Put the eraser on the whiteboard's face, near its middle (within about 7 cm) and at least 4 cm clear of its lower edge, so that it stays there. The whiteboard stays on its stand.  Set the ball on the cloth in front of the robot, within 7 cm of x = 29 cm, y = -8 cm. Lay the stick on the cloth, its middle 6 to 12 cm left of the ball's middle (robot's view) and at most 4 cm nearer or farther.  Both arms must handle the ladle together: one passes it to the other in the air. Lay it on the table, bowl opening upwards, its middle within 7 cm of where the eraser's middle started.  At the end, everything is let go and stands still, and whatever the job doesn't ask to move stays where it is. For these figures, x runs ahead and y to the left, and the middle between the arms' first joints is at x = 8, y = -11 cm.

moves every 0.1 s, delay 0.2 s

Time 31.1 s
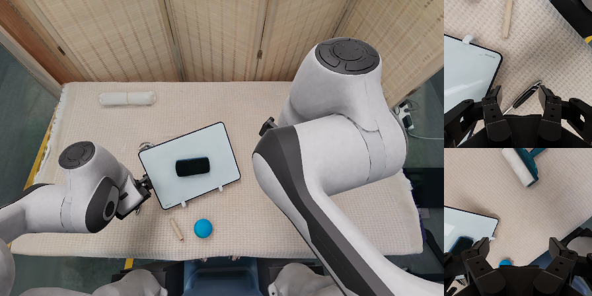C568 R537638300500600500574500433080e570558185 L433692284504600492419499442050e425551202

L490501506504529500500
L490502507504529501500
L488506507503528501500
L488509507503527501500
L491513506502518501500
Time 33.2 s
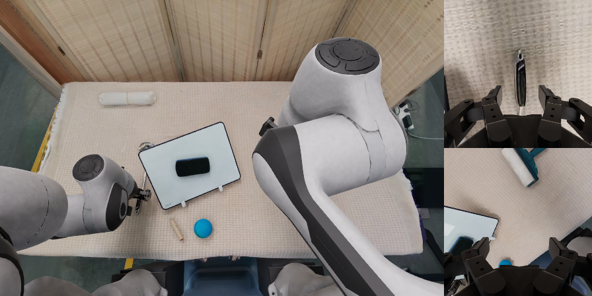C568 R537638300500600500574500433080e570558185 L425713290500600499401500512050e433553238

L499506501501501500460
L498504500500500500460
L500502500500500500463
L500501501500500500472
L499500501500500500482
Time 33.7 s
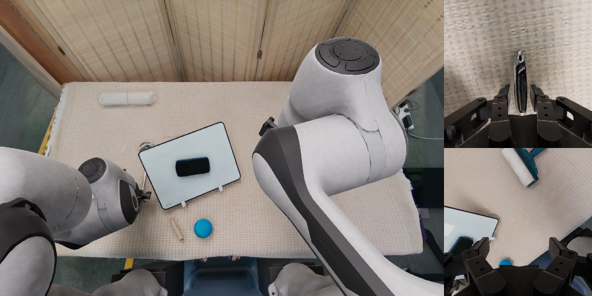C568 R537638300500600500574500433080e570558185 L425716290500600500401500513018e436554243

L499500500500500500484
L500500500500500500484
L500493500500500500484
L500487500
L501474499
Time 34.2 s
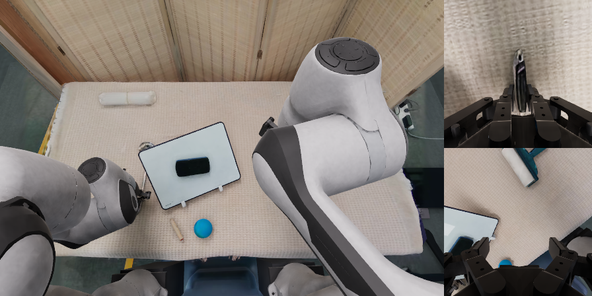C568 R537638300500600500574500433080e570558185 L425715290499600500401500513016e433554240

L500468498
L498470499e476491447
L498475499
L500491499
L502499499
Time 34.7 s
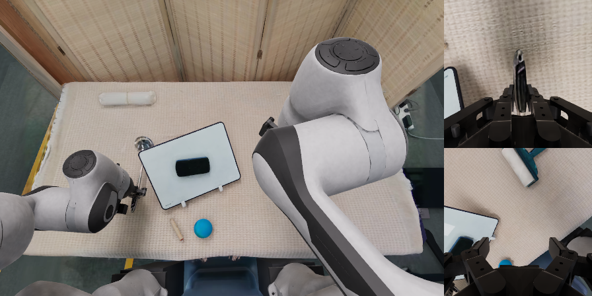C568 R537638300500600500574500433080e570558185 L424702290500600500401500512016e426550223

hold
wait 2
L494492498
L489483496
L472474487500503499490
L459472480501506499490
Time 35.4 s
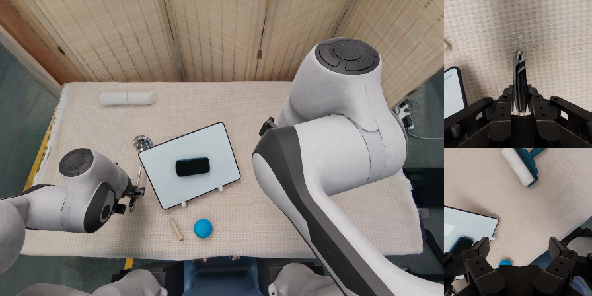C568 R537638300500600500574500433080e570558185 L423699289500600500401500512016e424551213

L453468476501509498490
L457464478502511498490
L474455484501512497490e489535420
L485451488501512498490e484543426
L509446494501513497490
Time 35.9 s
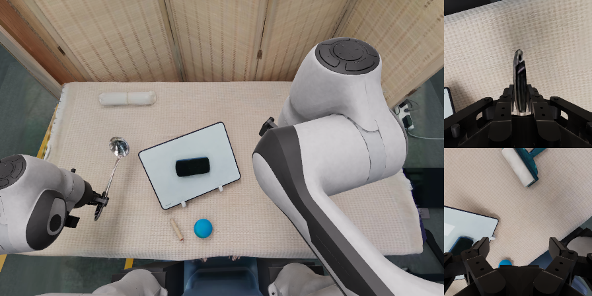C568 R537638300500600500574500433080e570558185 L403681280502600503404502528016e420559181

L522445499502513497490
R499504501500495500476 L538455503502513497490e471535474
R498508503500491501476 L546463506502513498490e458529488
R497511504500482502480 L557475508502513497490
R498511504500475502490 L560481509502513498490
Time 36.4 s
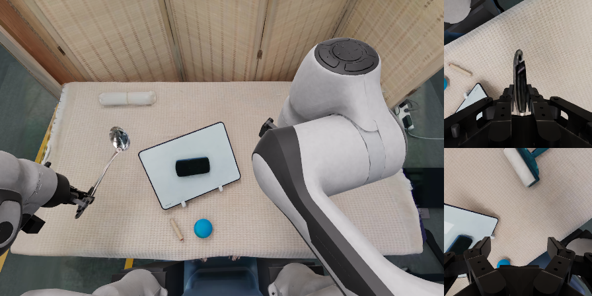C568 R536639300500600500578500438066e571557186 L415657280507600506414503551016e409576160

R498509503500472502500 L560491509502512498490e461499526
R499508503500471502500 L562496511503512498490e457496536
R499509503500471503500 L565503511503514497490
R499509503500471503500 L563506511503513498490
R499509503500471503500 L558514511503512499490
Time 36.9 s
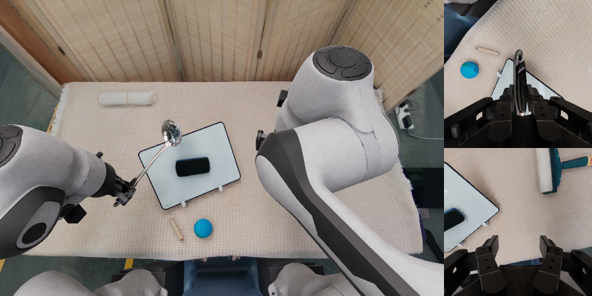C568 R535644301496600499599504484056e576557190 L447652285513599509429503570016e391578171

R498508503501471502500 L560517510503513498490e495472557
R498508503501470503500 L560522508503513498490e500473562
R498509503501470503500 L558525508503513498490
R499509503501471503500 L553531509504512499490
R499509504502471503500 L551536508504512499490
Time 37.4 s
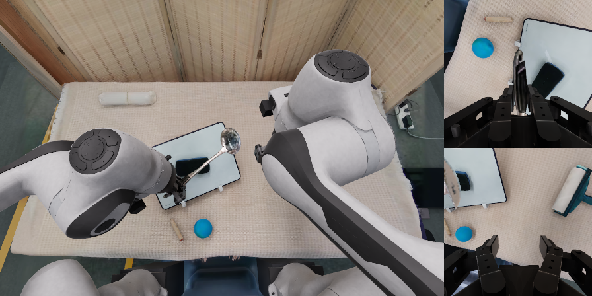C568 R534648302492600497592509539056e582557195 L477661289517598511448500585016e391564199

R499509502502471504500 L547539505503509499490e551475556
R499509502502471504500 L543539505502506499490e557481552
R499509502503471504500 L530530504501503499490
R498508502503470504500 L521523503
R499508502503470504500 L508509502
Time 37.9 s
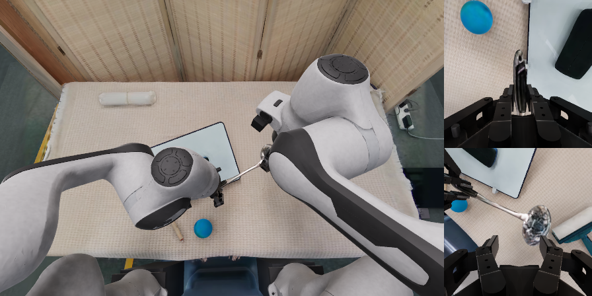C568 R533652303488599495557511581056e588557200 L499681291520597514461495592016e412552222

R499508502503471504500 L502502502
R498508502504472504500 L500498501
R498509501504471504500
R499509501504471504500
R499508501504471504500
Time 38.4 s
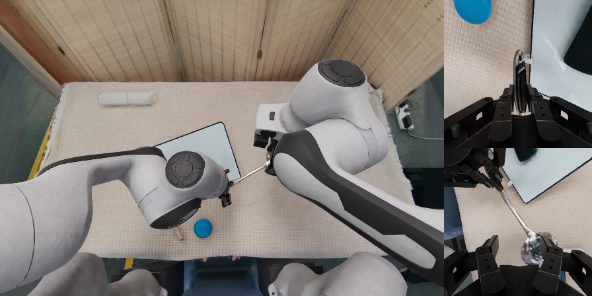C568 R532656304484599494505507600056e593559205 L501683292520597513461496592016e420551227

R499508501504472504500 Le494502504
R498509501504474504500 Le493502505
R498510501503481503500
R498510500502488503500
R499506500501494501500
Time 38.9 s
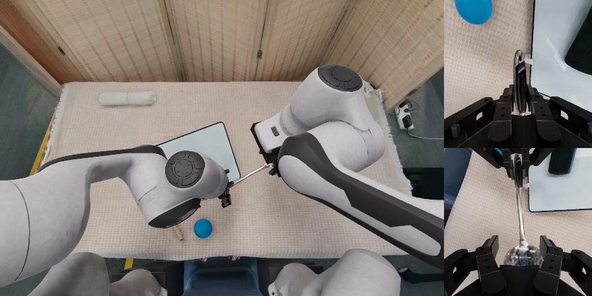C568 R531661304481598492459499591056e598560209 L501683292521597513461496592016e419552228

R501503501
hold
hold
hold
hold
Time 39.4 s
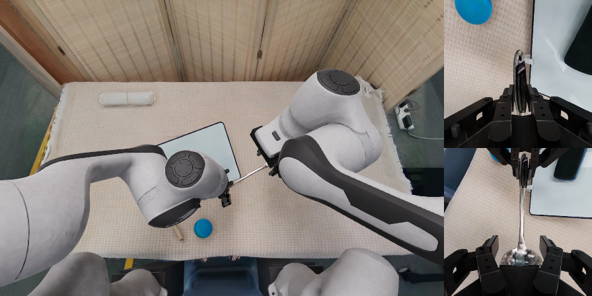C568 R531662304480598492454498589056e599561211 L501683292520597513461496592016e419552228

hold
R498509500
R496518499
R494526498
R494526498
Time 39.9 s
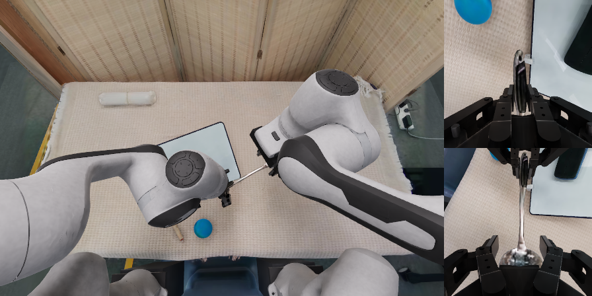C568 R530665304481598492454499589056e598560212 L501683292520597513461496592016e419552228

R496519499
R497515499
R498509499501500501460
R498508499500501501460
R499504500500501500460
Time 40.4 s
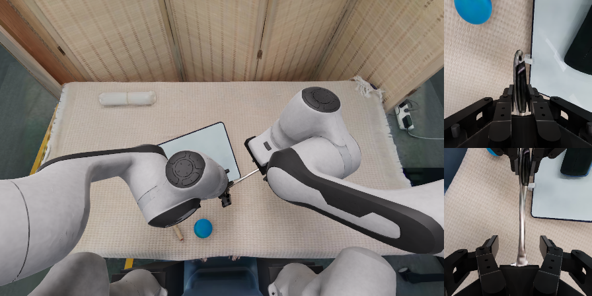C568 R528675303481598492454498589052e594558217 L501683292520597513461496592016e419552228

R500502500500500500460
R499499500500500500467
R500500500500500500476
R500500499500500500486
R500500498500500500489
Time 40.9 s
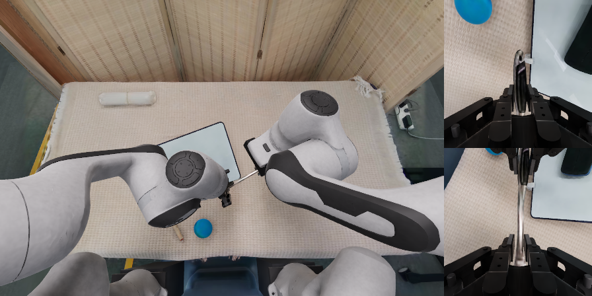C568 R528676303481598493455498589011e593557218 L502683291521597513461496592016e419552228

R500500498500500500489
R500500498500500500489
hold
hold
L499500501500500500532
L499500501500500500532
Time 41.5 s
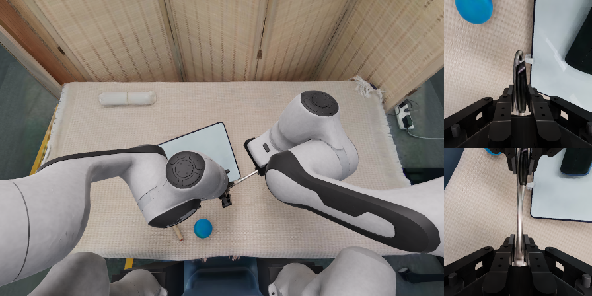C568 R528676303481598493455498589011e594557218 L502683291521597513461496592016e419552228

L498499501500500500532
L500499500500500500523
R500499503 L500493497500500500513
R500499502 L498487496
R500507496500501501490 L494471495
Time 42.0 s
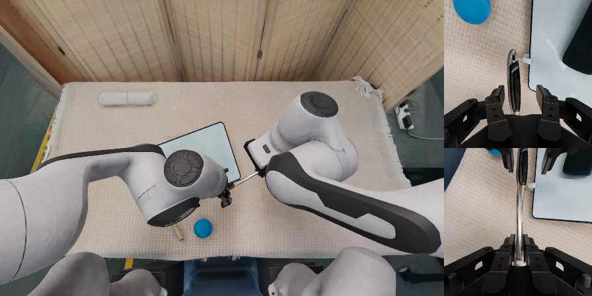C568 R528676303481598492454498589011e594557218 L501682292521597513461496592048e415553226

R500515490 L490462495
R500530479498506505490 L489457493500500501537
R500539474497509508490 L490459493500500501537
R500547471496511511490 L494470494500500501534e469515488
R499549472496512511490 L496479496500500500525e479512493
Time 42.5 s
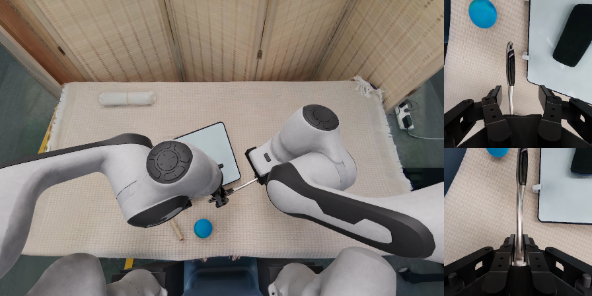C568 R528686295474596491462498592011e594558221 L497664289521597513461496592060e398557219

R499546478496511509490 L498492498499500500516
R499543483497509508490 L500498499500500500507
R499533492498506505490
R500528496499504503490
R501521499
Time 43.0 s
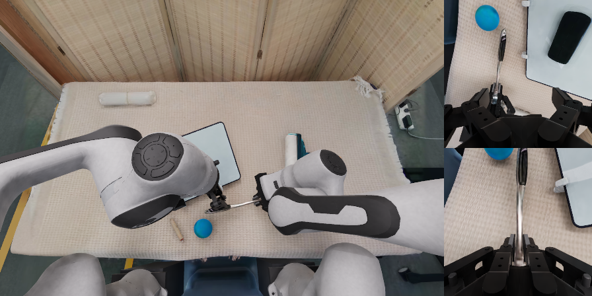C568 R528707284458590491478500598011e594560235 L496658289521597513461496592085e391561216

R501515501e505511523
R501510503e506509515
R501508502
R501505501
R500502501
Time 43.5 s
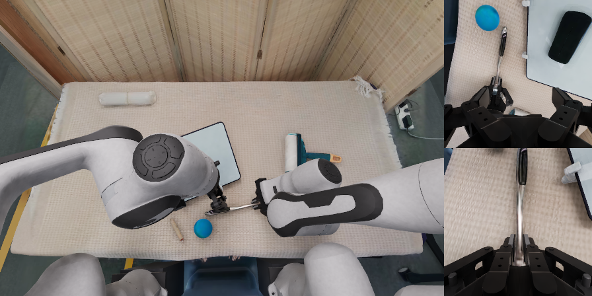C568 R528714283457590491479500598011e596564248 L496659288520597513461495592085e391561216

R501500501500500500534
R502500501500500500534
R502500501500500500531 Le497502504
R501500501500500500522 Le497502504
R501500501500500500514
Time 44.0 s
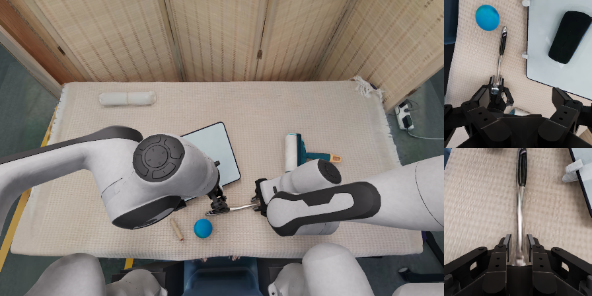C568 R528715283457590491479500598031e596565249 L496659288520597514461495592085e391561216

R500500500500500500505
hold
hold
hold
hold
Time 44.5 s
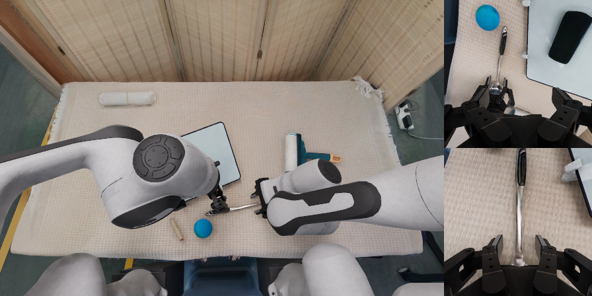C568 R528714283457590491479500598044e596564247 L496659288520597513461495592085e390561217

hold
R504491501
R508482502
R509474507500500496540
R503471510501500492540
R489468520502500485537
R483467527503500480528
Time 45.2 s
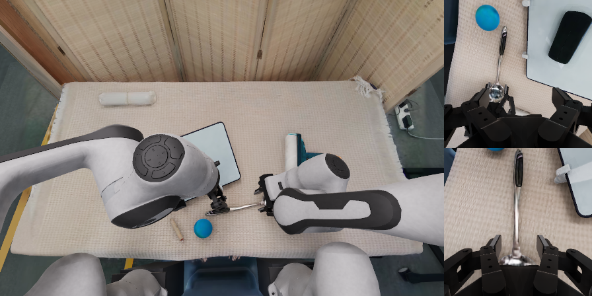C568 R530705287460591492479499598057e594560236 L496659288520597513461495592085e390561217

R490468528504500480519
R501469524503501483510
R520472514503501485500e507500473
R528473509503500486500e516504471
R526479503502501490500
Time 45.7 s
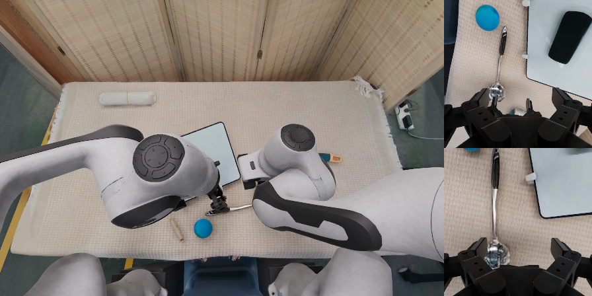C568 R528690299490599497479500598085e583553225 L496659288520597513461495592085e390561217

R522485500501501494500
R511494499
R503498499
R498502499
R498502500
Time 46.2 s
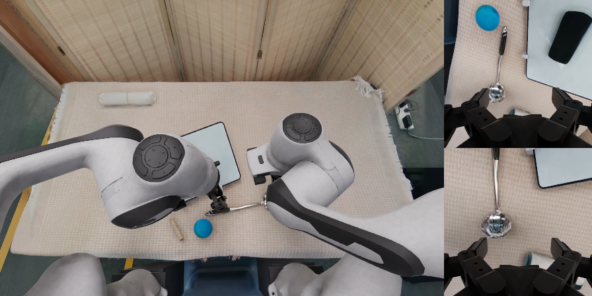C568 R537683299500600500479500598085e588555216 L496659288520597513461495592085e390561217

R499501500
hold
hold
hold
hold
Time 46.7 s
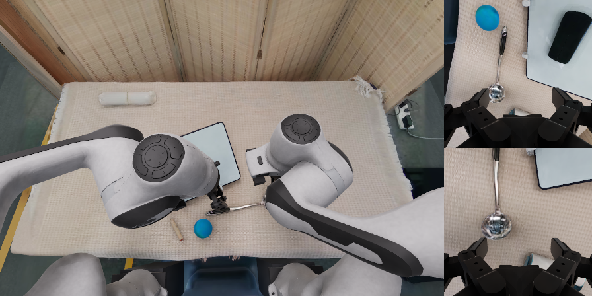C568 R537683299500600500479500598085e588555216 L496659288520597513461495592085e390561217

hold
hold
hold
hold
hold
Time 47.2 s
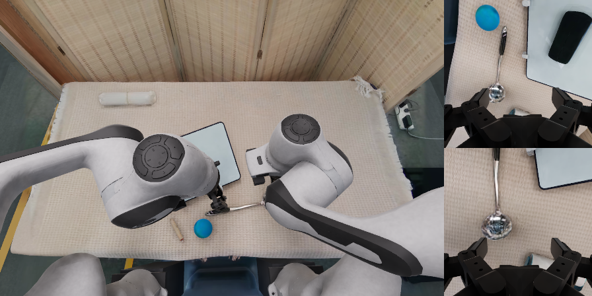C568 R537683299500600500479500598085e588555216 L496659288520597513461495592085e390561217

hold
hold
hold
hold
hold
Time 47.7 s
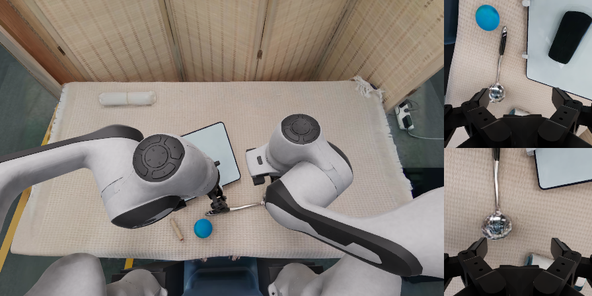C568 R537683299500600500479500598085e588555216 L496659288520597513461495592085e390561217

done
